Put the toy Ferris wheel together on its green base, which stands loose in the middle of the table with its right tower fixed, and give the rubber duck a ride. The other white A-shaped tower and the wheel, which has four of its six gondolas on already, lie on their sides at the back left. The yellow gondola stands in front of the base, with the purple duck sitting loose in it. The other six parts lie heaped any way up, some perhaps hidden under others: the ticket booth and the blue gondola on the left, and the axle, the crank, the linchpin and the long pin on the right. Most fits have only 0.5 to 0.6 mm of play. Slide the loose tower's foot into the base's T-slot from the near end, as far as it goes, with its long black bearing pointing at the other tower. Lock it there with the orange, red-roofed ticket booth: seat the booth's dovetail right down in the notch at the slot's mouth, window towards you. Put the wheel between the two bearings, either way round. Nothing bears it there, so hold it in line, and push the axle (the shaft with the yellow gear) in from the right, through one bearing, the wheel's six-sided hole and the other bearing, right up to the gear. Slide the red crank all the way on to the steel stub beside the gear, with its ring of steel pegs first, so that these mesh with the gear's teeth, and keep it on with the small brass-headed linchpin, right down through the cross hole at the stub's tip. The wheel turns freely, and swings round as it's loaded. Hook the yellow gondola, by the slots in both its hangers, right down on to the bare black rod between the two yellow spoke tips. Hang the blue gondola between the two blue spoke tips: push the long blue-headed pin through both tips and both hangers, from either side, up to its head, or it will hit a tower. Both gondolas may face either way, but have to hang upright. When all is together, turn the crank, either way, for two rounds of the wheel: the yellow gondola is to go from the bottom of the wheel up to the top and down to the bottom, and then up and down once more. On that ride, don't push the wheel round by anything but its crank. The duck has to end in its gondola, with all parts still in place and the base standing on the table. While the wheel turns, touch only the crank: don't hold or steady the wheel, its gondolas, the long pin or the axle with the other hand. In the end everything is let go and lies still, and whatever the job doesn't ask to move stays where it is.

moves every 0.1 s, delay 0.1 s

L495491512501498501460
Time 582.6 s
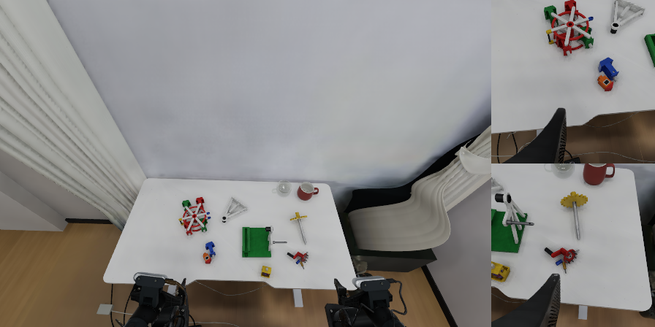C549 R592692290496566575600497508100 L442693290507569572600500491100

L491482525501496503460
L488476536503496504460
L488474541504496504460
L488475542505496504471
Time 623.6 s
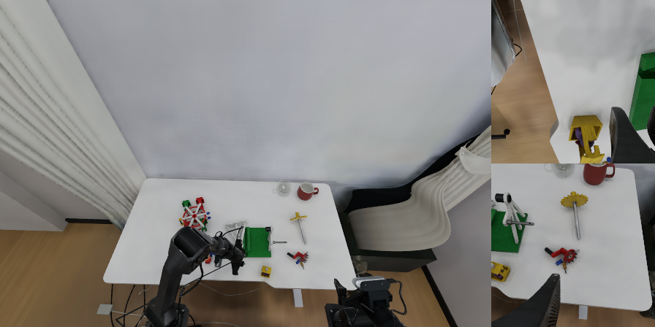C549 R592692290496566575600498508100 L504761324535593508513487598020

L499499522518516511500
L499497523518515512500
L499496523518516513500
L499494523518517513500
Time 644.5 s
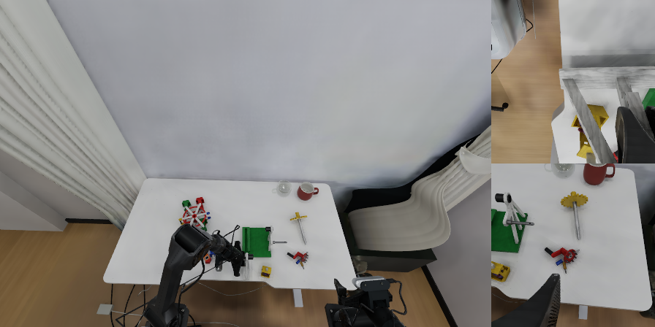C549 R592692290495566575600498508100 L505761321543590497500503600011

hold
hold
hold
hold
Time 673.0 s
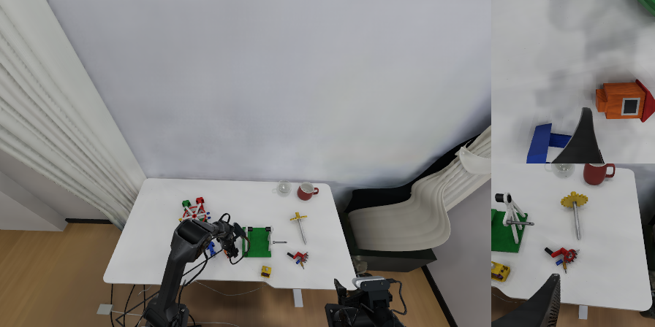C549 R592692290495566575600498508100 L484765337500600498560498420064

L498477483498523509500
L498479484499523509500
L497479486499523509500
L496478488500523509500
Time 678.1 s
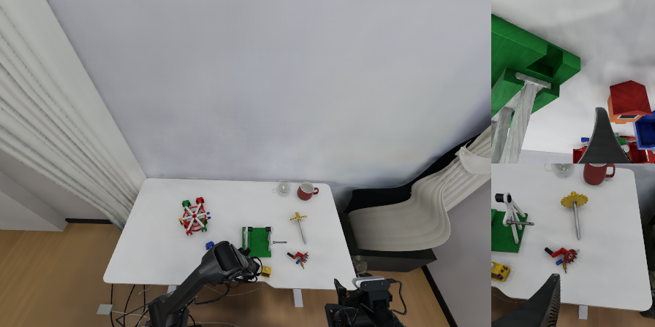C549 R592692290495566575600498508100 L488769333464580547422501438044

L496504503
L497502502
L498501501
L498501501
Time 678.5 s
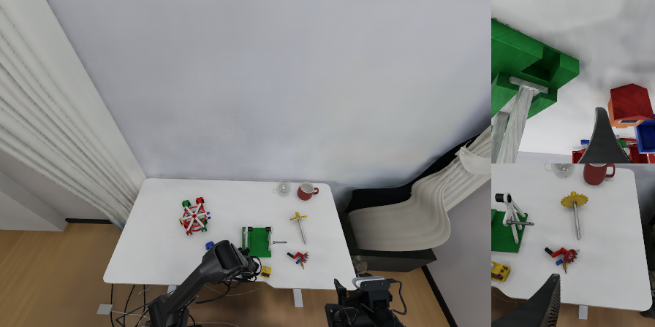C549 R592692290495566575600498508100 L487770333464580547422501438044

L498501501
L498501501
L498500501
L498500501
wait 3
L497504502
L496507504
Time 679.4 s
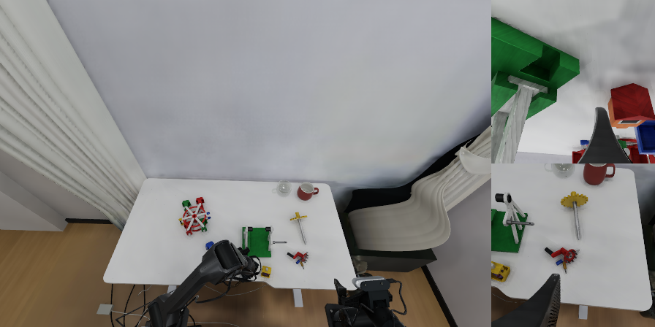C549 R592692290495566575600498508100 L487771333464580547422501438044

L495508505
L496508505
L498506504
L498506504
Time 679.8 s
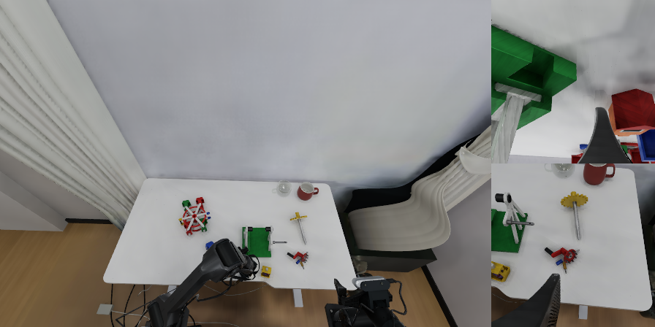C549 R592692290495566575600498508100 L486773335463580547422501438044

L498506504
L498506504
L499503502
hold
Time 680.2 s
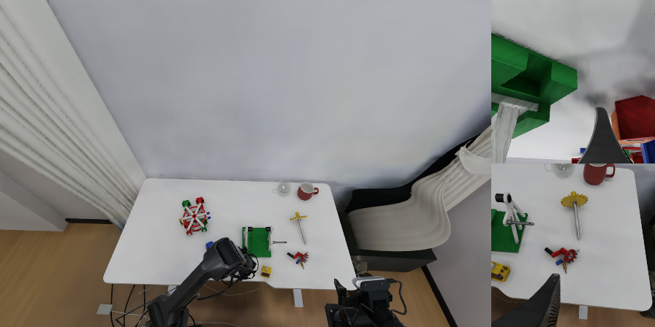C549 R592692290495566575600498508100 L485775336464580547422501438044

hold
hold
L500500500500500500460
L500500500500500500460
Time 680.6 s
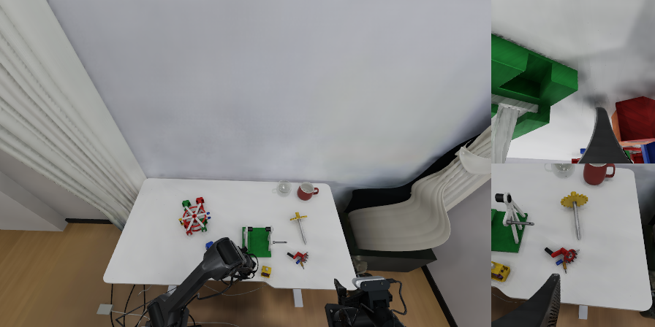C549 R592692290495566575600498508100 L485775336464580547422501438038

L500500500500500500469
L500500500500500500469
L500500500500500500469
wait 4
L500490500
L500481499
L499472499
L497467498
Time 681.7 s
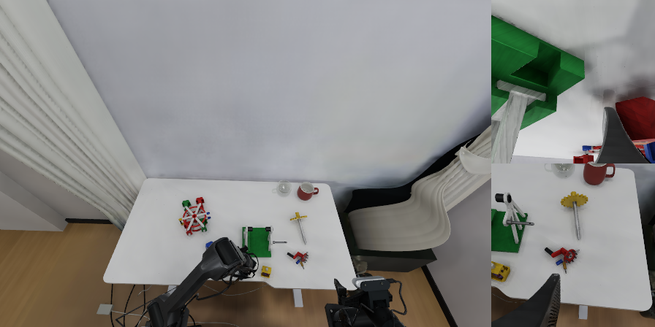C549 R592692290495566575600498508100 L486772337465581547421502438031

L495476498
L494486497
L495493497
L495495497
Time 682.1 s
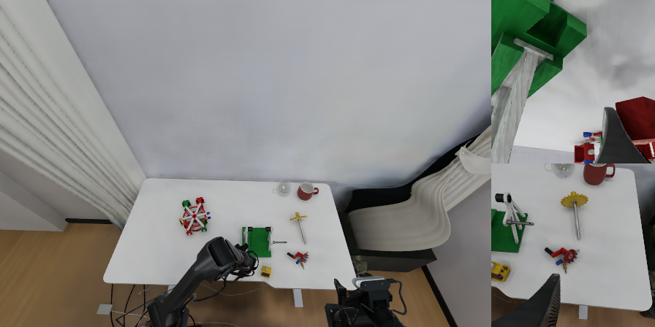C549 R592692290495566575600498508100 L486767337465581547421503438031

L496495498
L496495498
L496495498
L496495498
L496495498
L497496498
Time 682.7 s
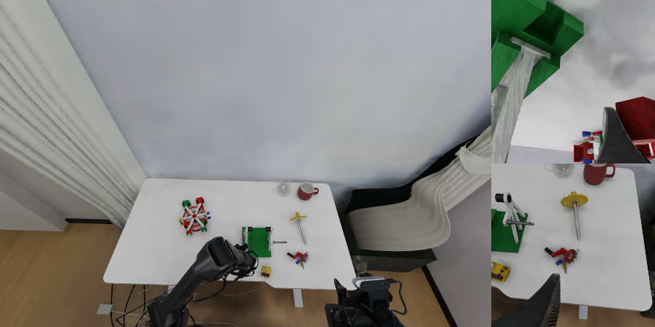C549 R592692290495566575600498508100 L485766336465581547421502438032

L498498498
hold
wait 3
L501501490497497498490
L503503481493494495490
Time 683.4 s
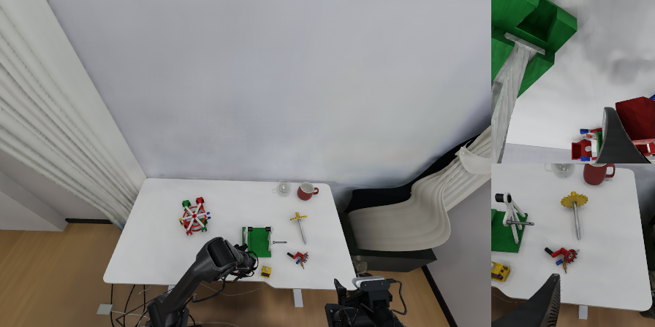C549 R592692290495566575600498508100 L485765336464581547422501438032

L506505469489490491490
L511507462487487488490
L516506459487485486490
L519504459487485484490
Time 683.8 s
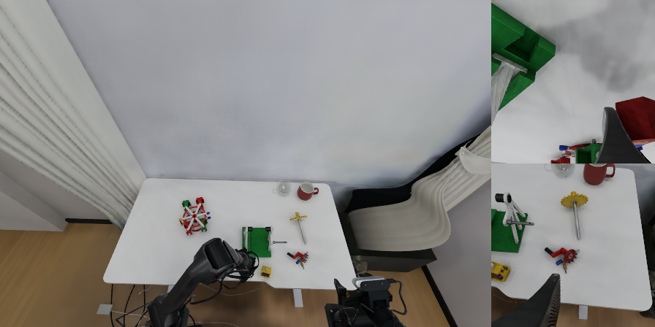C549 R592692290495566575600498508100 L486766326465588534430500428032

L522502461488485483490
L525500463488485482490
L529498466489484482490
L531496469491484481490
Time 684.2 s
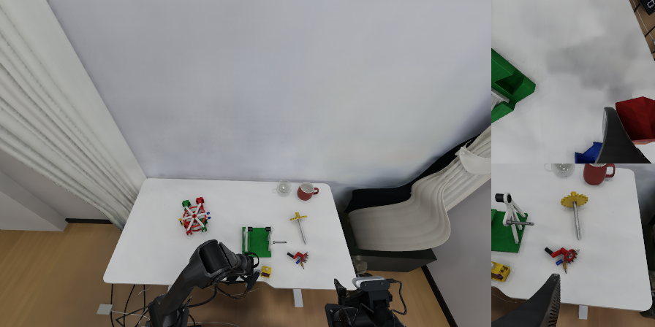C549 R592692290495566575600498508100 L491766313476596516445500417031

L532494472492484481490
L534492476493484480490
L534489481495483480490
L535487485496482480490
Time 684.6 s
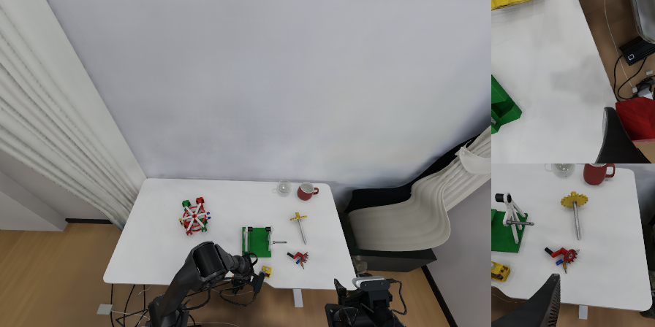C549 R592692290495566575600498508100 L500764303493600503461500408032

L534486490498481481490
L532485494500480482490
L529484498501479483490
L527484501501478483490
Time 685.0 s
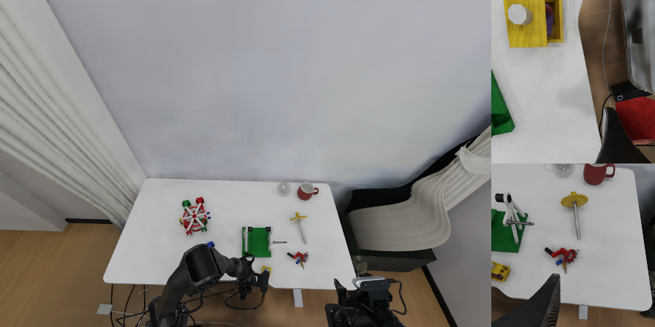C549 R592692290495566575600498508100 L509760299511599500481502402032

L524484504502478484490
L521485505502477484490
L518486506502476485490
L516486507502476485490
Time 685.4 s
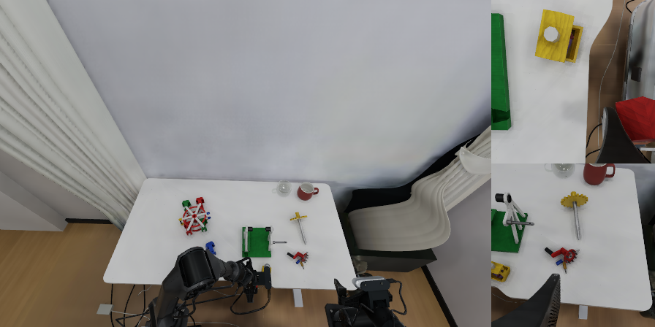C549 R592692290495566575600498508100 L515755298525597505505504400032

L514487508502476486490
L511488508502476486490
L506490508502475487490
L503491508503475487490
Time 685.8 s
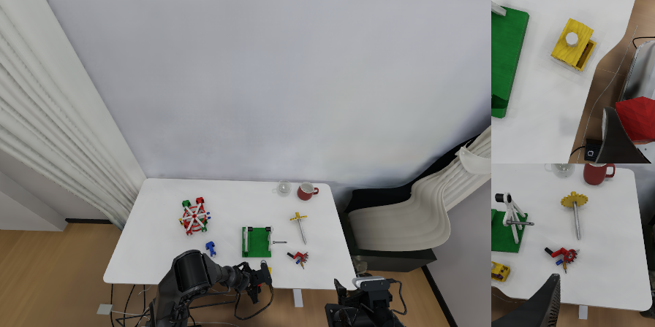C549 R592692290495566575600498508100 L517753298535593513531502405032

L495495511505475489490
L489498514506475492490
L482499520508474495490
L478500524510474497490
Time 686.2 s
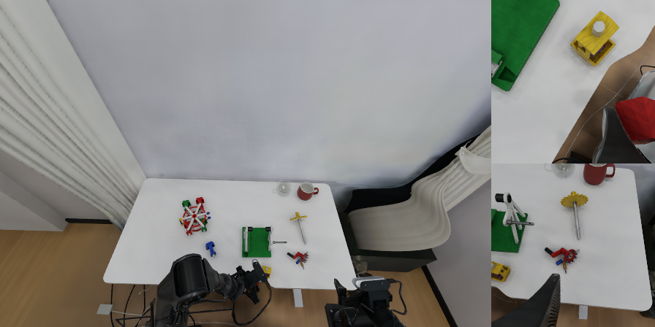C549 R592692290495566575600498508100 L514752299537589526555502417032

L477501528511475499490
L477502530512476500490
L481502531512476500490
L485502532512475500490
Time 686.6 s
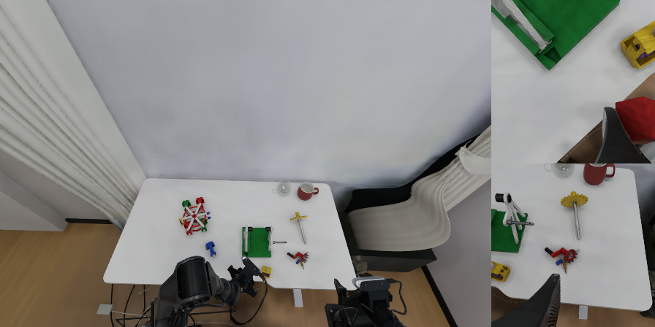C549 R592692290495566575600498508100 L507752307529585544576508435032

L490502534512475498490
L496501536513476496490
L503501536513477493490
L506501537513476491490
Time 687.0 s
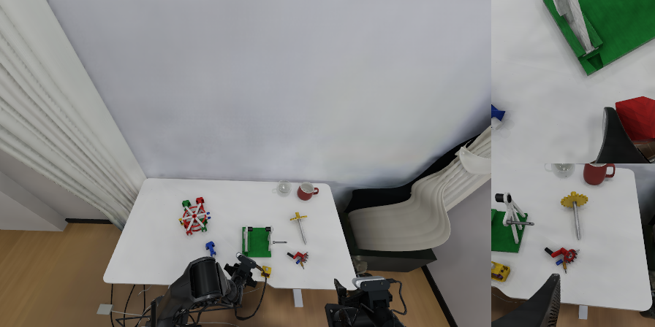C549 R592692290495566575600498508100 L504754315516579559590513458032

L507502536513476490490
L506503536513476490490
L503505535513478491490
L501506532512480492490
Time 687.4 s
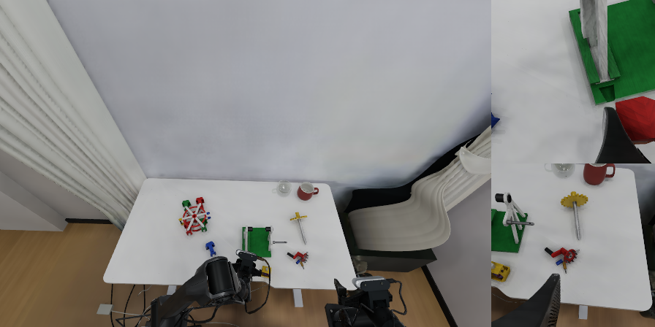C549 R592692290495566575600498508100 L506756325508571570598507482032

L499505525510485494490
L499506520508490496490
L499506516506494497490
L499506514505496498490
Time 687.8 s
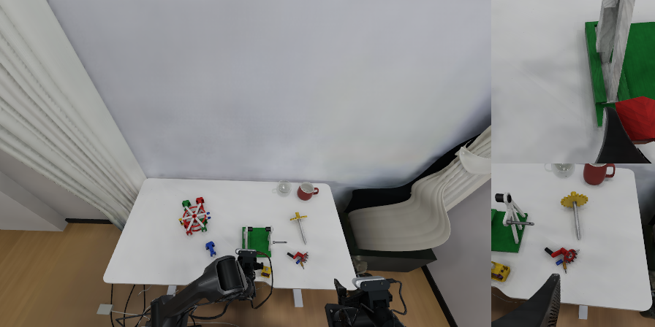C549 R592692290495566575600498508100 L507760331501566575600502497032

L500505513505497498490
L502505512505498499490
L502505512505498499490
L502504512504498499490
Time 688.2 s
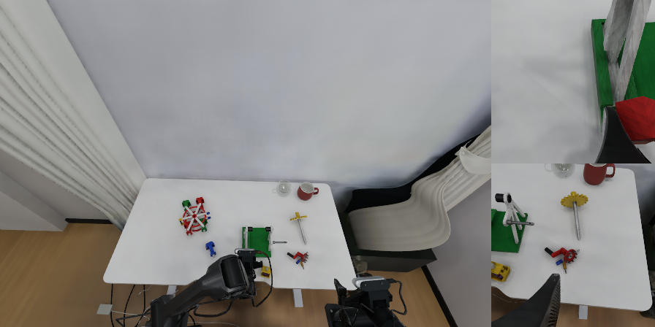C549 R592692290495566575600498508100 L506763332499565576600501500032

L502502512504499499490
L502500510504499499490
L502499508504500499490
L502498507504500499490
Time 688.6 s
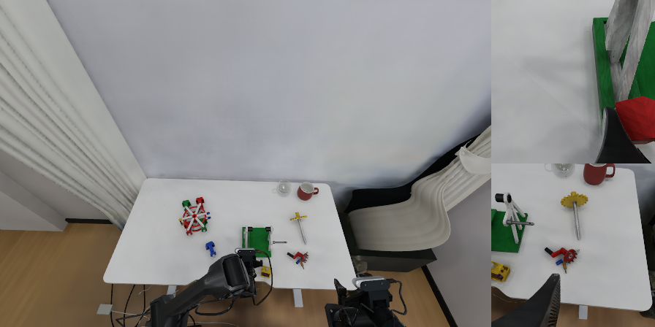C549 R592692290495566575600498508100 L506764334499565576600501501032

L501497508504500499490
L500497508504499500490
L500497507504499500490
L500497507504499500490
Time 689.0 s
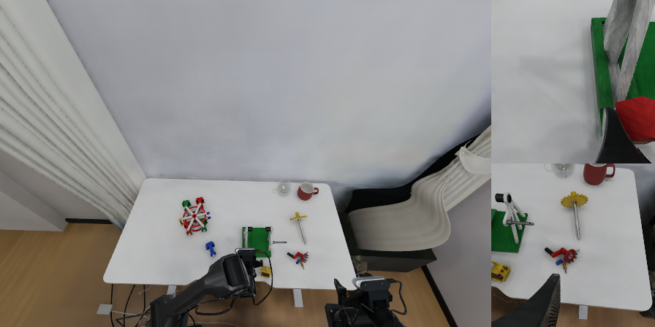C549 R592692290495566575600498508100 L507764334500565576600500500032

L501497507504499500490
L501497507504500500490
L501497507504500500490
L500498507504499500490
L500498507504499500490
L500497507504499500490
L500497507504499500490
L501497507504499500490
R492500505496499503500 L501498507504500500490
R485500509493497506500 L501499508504500500490
R476501515489496510500 L500499508504499500490
R470500520487496513500 L500499508504499500490
R468502523485497515500 L501498508504499499490
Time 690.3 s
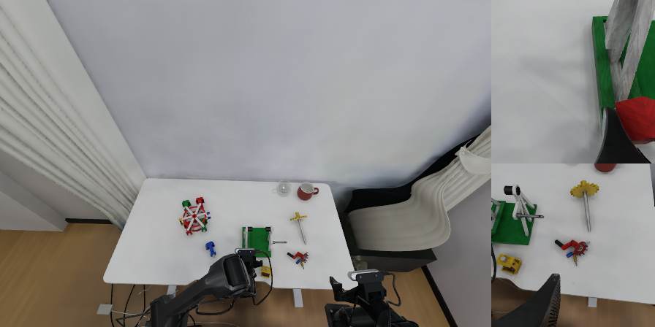C549 R587694293489573567599505510100 L506765334499565576600501500032

R468503524485498516500 L501498508504499499490
R468505524485500515500 L501498508504499499490
R469506524484502515500 L501497508504499500490
R470509524484505514500 L501497508504500500490
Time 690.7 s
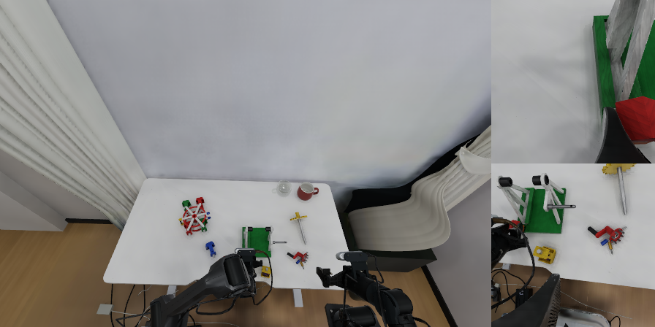C549 R577696300474582551597524510100 L506765334499565576600500501032

R473511524484506513500 L501497508504500500490
R473514523483507513500 L500497508504500500490
R473516523483508513500 L501497507504500500490
R475519523483509512500 L501497507504500500490
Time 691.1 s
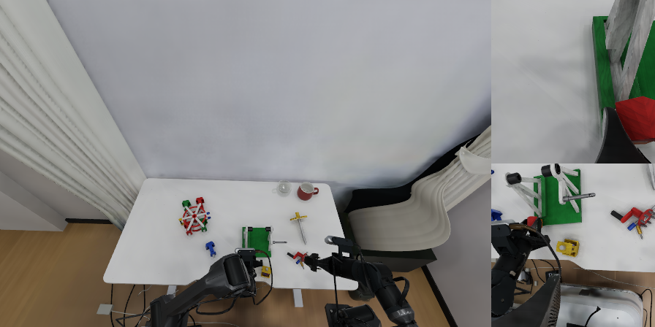C549 R569702307466587535592538496100 L506765334499565576600500501032

R476521522483510511500 L500497507504499500490
R477524521483512510500 L500497507504499500490
R478526521483513509500 L500497507504499500490
R481529519483513507500 L501497507504500500490
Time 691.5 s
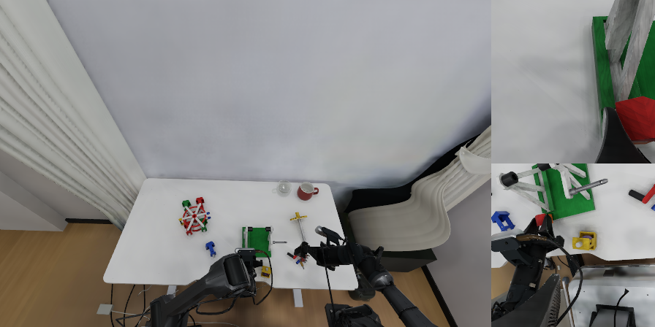C549 R562710314459589521586545477100 L506765334499565576600500501032

R483531517483513506500 L501497507504500500490
R488520512490509504500 L500498506503500500490
R490519510491509503500 L501498505
R491519508491509502500 L501498505
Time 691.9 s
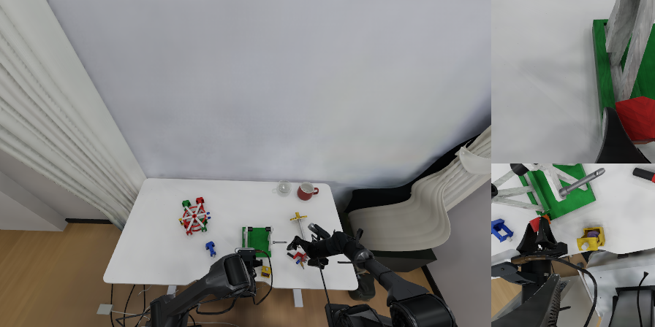C549 R558721318456589510580544458100 L506765335499564577600500501032

R491521508491509502500 L501498505
R493516506493507502500 L501498505
R494513505494506502500 L501498505
R495511504495505501500 L501499504
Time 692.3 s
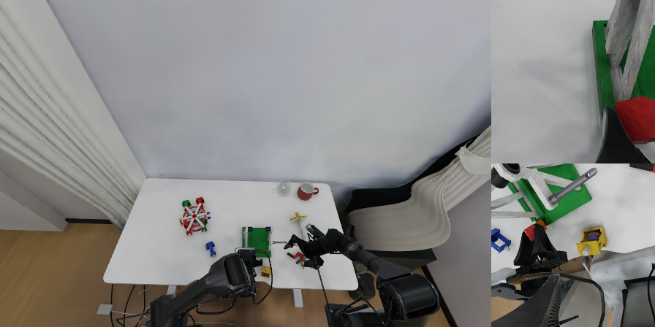C549 R556727319455589505575540447100 L506765335499563578600500501032

R496509504496504501500 L501499502
R496508503497504501500
R496508503497503501500
R496508503497503500500
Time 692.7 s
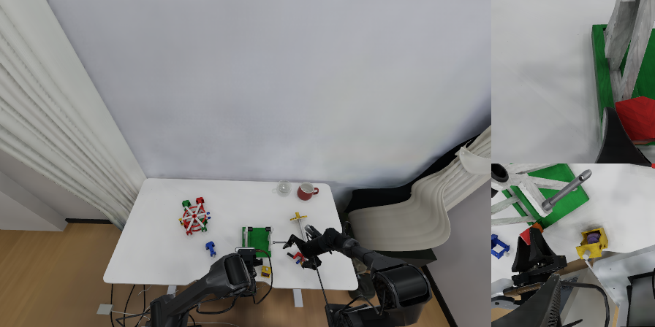C549 R556730320455589503572538442100 L507765336499562578600500501032

R496508502496503500500
R497505502497503501500
R497503502
R498501502
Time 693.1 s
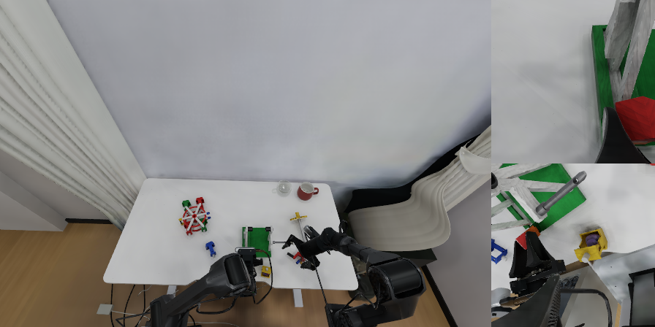C549 R555733320455590501571536439100 L507764336499562578600500501032

R498500501
R498500501
R498500501
R498500501
R498500501
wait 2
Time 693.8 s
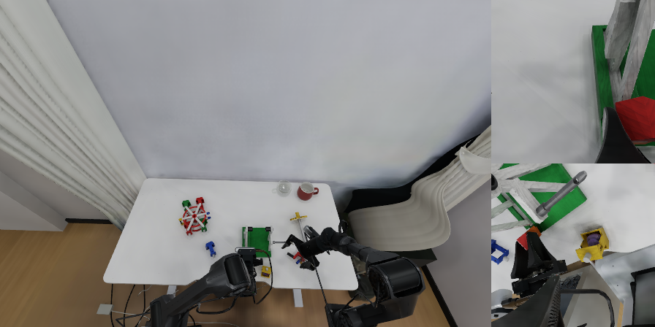C549 R555733320455589501570536438100 L507764336499562578600500501032

hold
hold
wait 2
L500503500
L500506500
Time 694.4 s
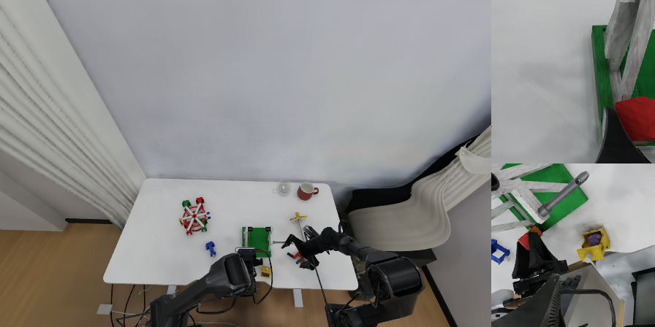C549 R555733321455589501570536438100 L507765336499562578600500501032

L500506500
L501503500
hold
hold
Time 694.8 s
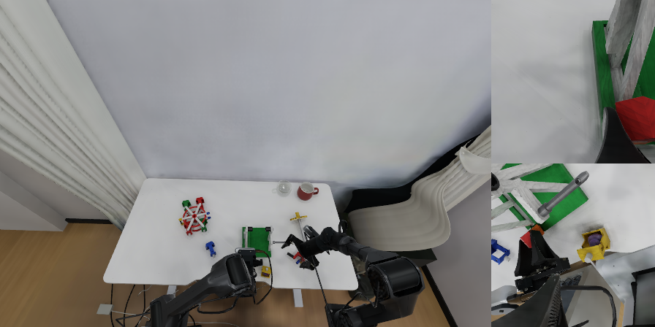C549 R555733321455589501570536438100 L507766336499562578600500501032

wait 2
L499501500
L498501500
L498501500
hold
L498501499
L498501499
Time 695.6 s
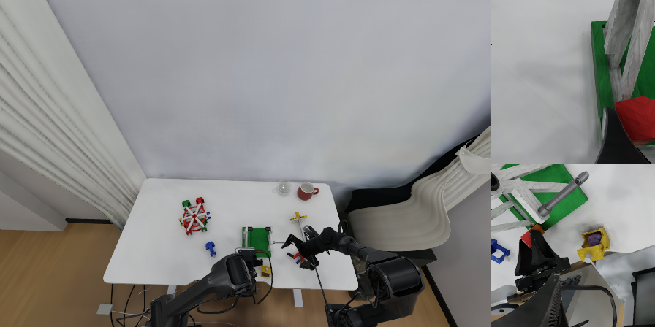C549 R555733321455589501570536438100 L507766336499562579600500501032

L498501500
L498501499
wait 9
L499500500
hold
hold
hold
hold
L499501500
hold
L499502501
L500502501
L500502501
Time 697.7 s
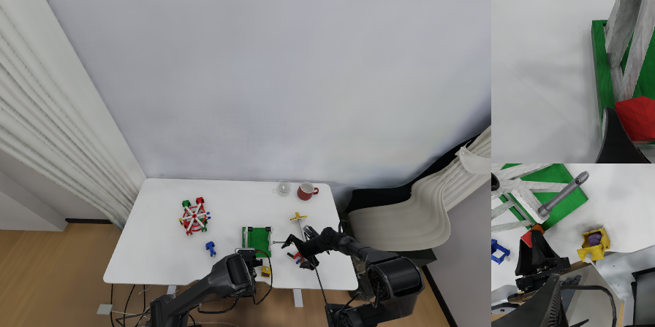C549 R555733321455589501570536438100 L507767336500562579600500501032

L500503501
L499504501
L499505500
L499507500
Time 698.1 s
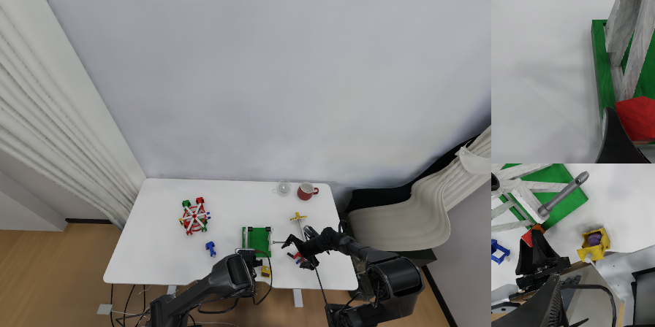C549 R555733321455589501570536438100 L507767336500562579600500500032

L499508500
L500507500
L500505500
L499504500
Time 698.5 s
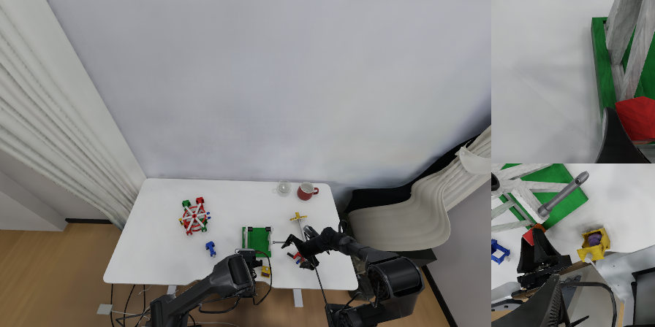C549 R555733321455589501570536438100 L507768336500561579600500500032

L499503500
L500503500
L499503500
L499503500
L499503500
L500503500
L499503500
L499503500
L499503500
L499503500
L500503500
L499504501
L499503501
L500503500
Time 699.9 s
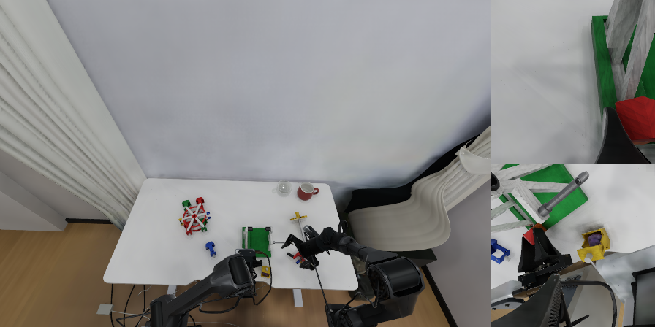C549 R555733321455589501570536438100 L507769336500561579600500500032

L500503500
L500503500
L500503500
L500503500
L500503500
L500503500
L500503499
L500502499
L500502499
L500502499
L500502499
L500501499499500500514
L500500500500500500512
L499500500500500500509
L501495501
L503493501
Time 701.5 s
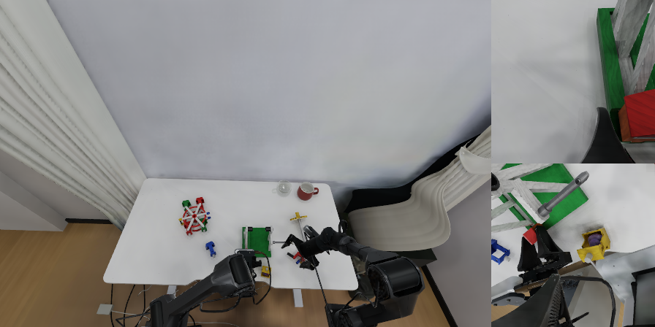C549 R555733321455589501570536438100 L505771336499563578600501501042

L503493502
L503493501
L503493501
L503493502
L503493502
L503493501
L503493501
L503493501
L503493502
L503492502
R500502507500495497460 L503493501502501499509
R500504513500490495460 L503493501502501499509
R501507522500485492460 L504486492502501499505
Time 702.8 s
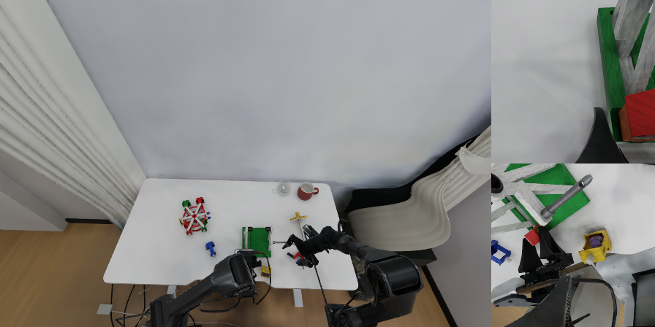C549 R554733323456590501571536440075 L505771336499563578600501501049

R502510524499482490465 L505480482
R504512525498481488478 L499467481502497496500
R506513524498482487493 L491458485502493493500
R506510517498486489500 L488462492502493492500
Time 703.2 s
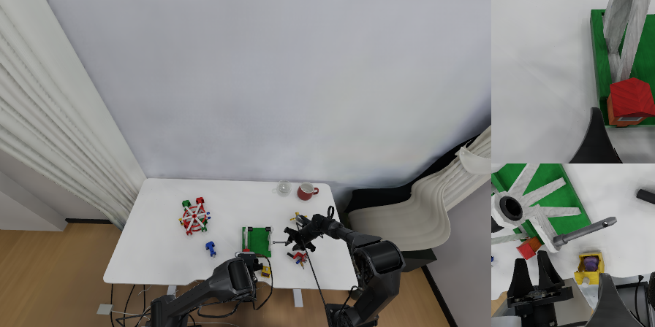C549 R555737333465594495584529455030 L506766331500562578600498502051

R508511517498488489500 L483464499502490490500
R510512519499488488500 L478464504502489488500
R510511518499489489500 L477466506502489488500
R511511521500488487500 L474466506502488487500
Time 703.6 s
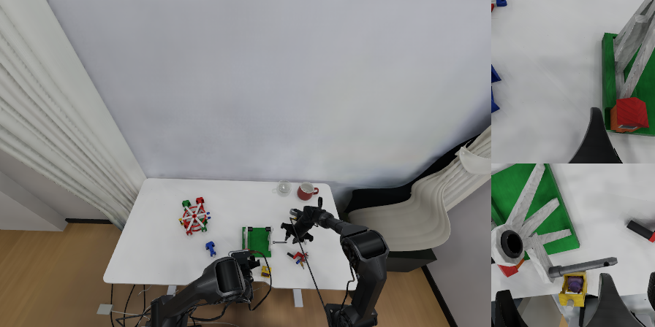C549 R557740341477597491593519467030 L502755331498562579599488512051

R512512524500488486500 L471466506502487486500
R512511521500490487500 L474470504502488488500
R514512525500490485500 L474473506501488487500
R516513529501489483500 L473475507500487485500
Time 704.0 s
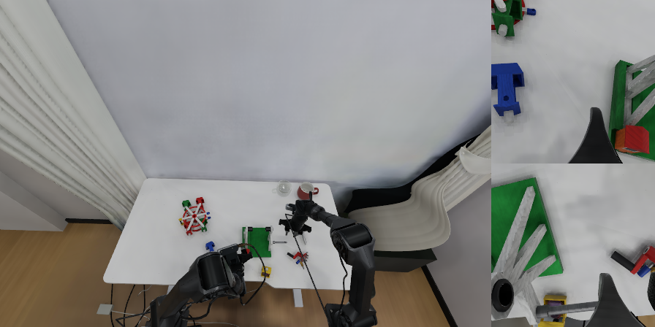C549 R559745350491599491598507479030 L493746333496562579593474525051

R514509523501492486500 L479480505499490488500
R516509524502492485500 L480484507498490487500
R517509529503492484500 L481486508498490486500
R514507524502493486500 L485489506498492488500
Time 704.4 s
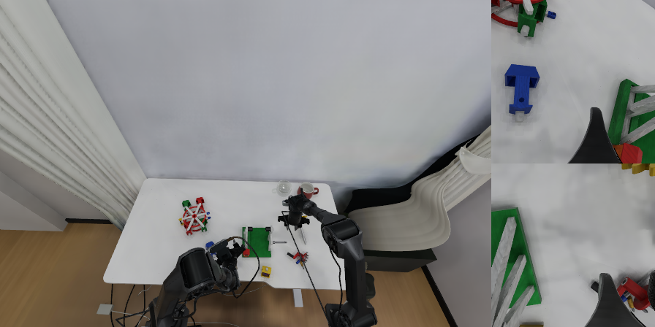C549 R563749360507600493599492490030 L486741335494564576584462539051

R516506526503494484500 L486490509498491487500
R517506530505494482500 L486491511497491485500
R515505524504495485500 L489492509498493488500
R516503527505495484500 L489492511497492486500
